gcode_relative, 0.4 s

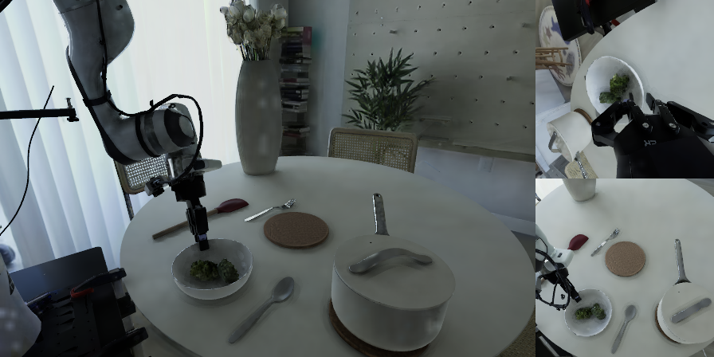R 397 37 51, -7 -47 -88, 13 87 -47, 34. Camera 173 -576 487, 52 76 -39, 82 -57 -1

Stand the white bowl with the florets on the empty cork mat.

G91 G1 X0.3 Y0.1 Z0.0 A0.0 B0.0 C0.0 S34.2
